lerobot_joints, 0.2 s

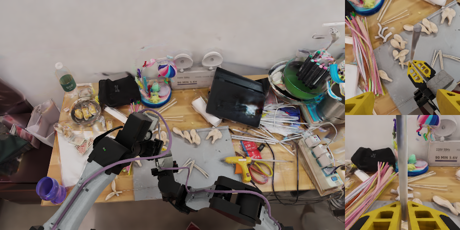R joints 66 124 58 61 57 5, 328 72 129, 99 14 -5, 14 -99 -2, 5. L joints -36 85 96 -67 -5 -8, 299 112 297, 51 -25 -82, -45 -89 0, 64. Camera -49 50 1061, 50 -3 -87, -6 -100 0
{"right_j1.pos": 65.7, "right_j2.pos": 123.6, "right_j3.pos": 57.7, "right_j4.pos": 60.7, "right_j5.pos": 57.0, "right_j6.pos": 5.4, "right_grip.pos": 5, "left_j1.pos": -35.5, "left_j2.pos": 84.6, "left_j3.pos": 95.8, "left_j4.pos": -66.7, "left_j5.pos": -5.4, "left_j6.pos": -7.6, "left_grip.pos": 68}

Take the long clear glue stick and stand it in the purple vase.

{"right_j1.pos": 65.9, "right_j2.pos": 124.3, "right_j3.pos": 56.3, "right_j4.pos": 66.6, "right_j5.pos": 53.8, "right_j6.pos": 1.6, "right_grip.pos": 0, "left_j1.pos": -37.5, "left_j2.pos": 82.6, "left_j3.pos": 94.8, "left_j4.pos": -65.3, "left_j5.pos": -7.9, "left_j6.pos": -10.8, "left_grip.pos": 69}
